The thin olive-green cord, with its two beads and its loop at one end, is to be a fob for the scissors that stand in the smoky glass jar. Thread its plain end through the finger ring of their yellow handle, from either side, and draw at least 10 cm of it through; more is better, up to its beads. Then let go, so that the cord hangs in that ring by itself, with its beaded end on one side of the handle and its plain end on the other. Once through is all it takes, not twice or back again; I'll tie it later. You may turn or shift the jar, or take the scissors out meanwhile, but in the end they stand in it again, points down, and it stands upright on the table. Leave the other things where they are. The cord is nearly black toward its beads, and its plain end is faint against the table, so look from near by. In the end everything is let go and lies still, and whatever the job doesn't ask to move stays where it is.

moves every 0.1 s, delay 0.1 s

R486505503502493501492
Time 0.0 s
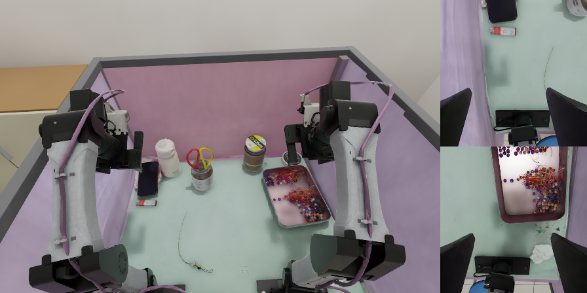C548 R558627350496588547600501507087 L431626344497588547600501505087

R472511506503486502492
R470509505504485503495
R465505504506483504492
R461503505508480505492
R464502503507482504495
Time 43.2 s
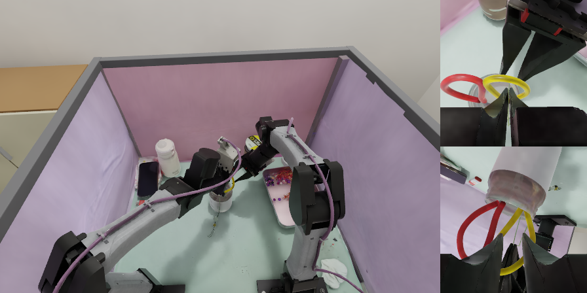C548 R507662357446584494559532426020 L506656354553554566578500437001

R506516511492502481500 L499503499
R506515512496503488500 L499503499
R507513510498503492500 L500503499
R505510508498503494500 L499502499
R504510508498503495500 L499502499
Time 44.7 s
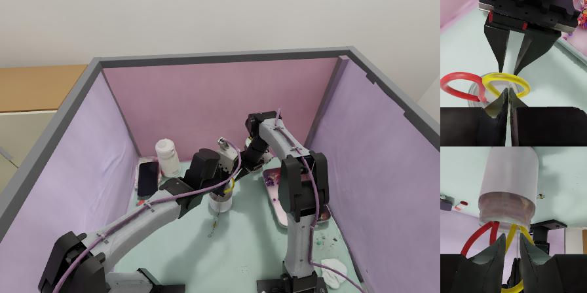C548 R508666359464592484564512424016 L506657354553555565578500437001

R495504493501496500500
R496503494501497500500
R496504491
R496504489
R497504489
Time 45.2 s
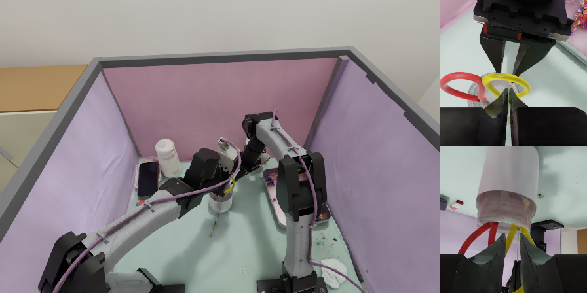C548 R507667358465592483566511426016 L506657354553555565578500437001

R498500491500499501495
R499498493501499501495
R500497494
R500497494
R500497494
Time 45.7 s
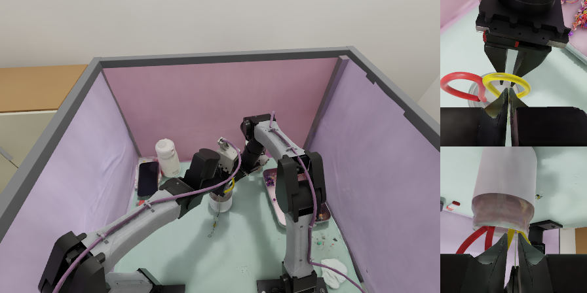C548 R506669357465592481567510426011 L506657354552555565578500437001

R500496495
R500495497502499500488
R500496498502499500488
hold
hold
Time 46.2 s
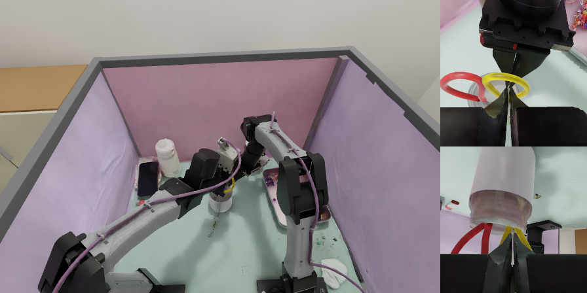C548 R506668356465592483567511426001 L506657354553554565578500437001

hold
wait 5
L500501501499500500514
L500501501499500500508
L501501500500500500505
hold
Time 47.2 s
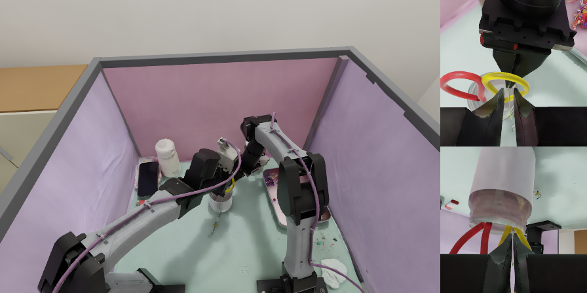C548 R506668355465592483567512427001 L506657354553555565578500437009

hold
hold
hold
R512498507503504493499 L493497492
R524495513506507486499 L485494482
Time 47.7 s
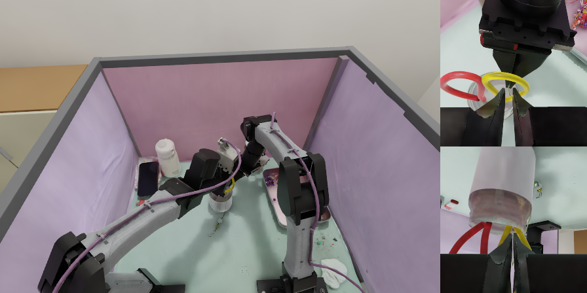C548 R506668355465592483567512427001 L505657354553555565578500437008

R534492518509509481499 L478487473500500500517
R539487523511511478499 L476479470502500499517
R542485526512513477499 L476476471502501498534
R544486526512514476499 L475478470501501499525
R535490521509511481499 L483485480501500499514
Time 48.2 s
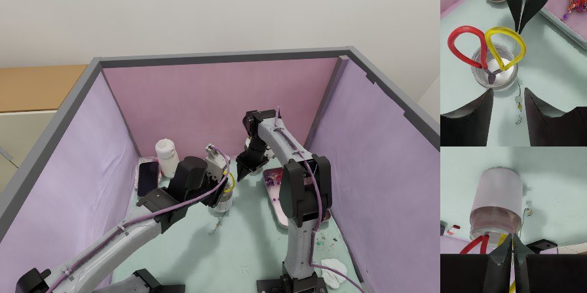C548 R516666360486599494565505424001 L497652342552556564578500437042

R535490521509511481499 L492491491
R538489522510512480499 L497498497
R541489524511512480499 L498502498
R542491525511511480499 L498501498
R541493524511508483499 L498501498
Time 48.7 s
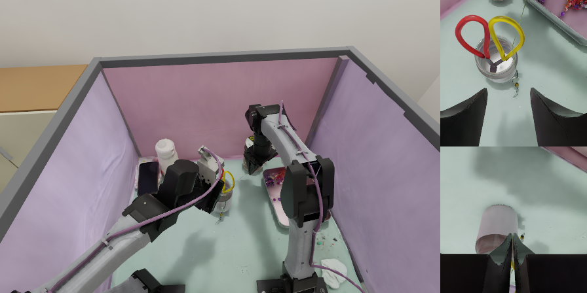C548 R528664366509600505558499419001 L494649338553554565578500437049

R539494524511506484499 L498501498
R531506520508505489499
R524517514505504492499
R515531503500503497499
R508539497497502500499
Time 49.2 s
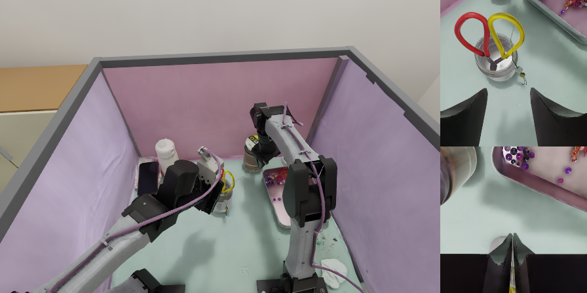C548 R536667373522597515554501416001 L494649338552555565578500437049

R506529496497501501499
R497526494497501504499
R489529492496502507499
R490523492496502507499
R486522490495502508499
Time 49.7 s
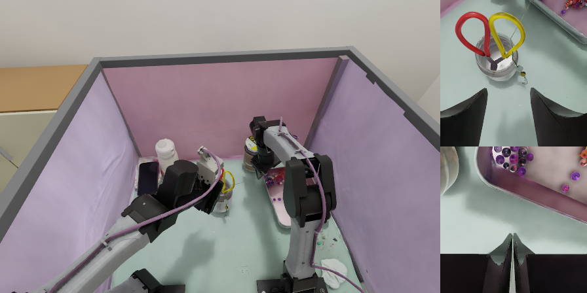C548 R536680370520598510554498416001 L493649338552555565578500437049

R481522491496503509499
R479524489495503509499
R483517492496503507499
R485515494496503506499
R486515495497503505499
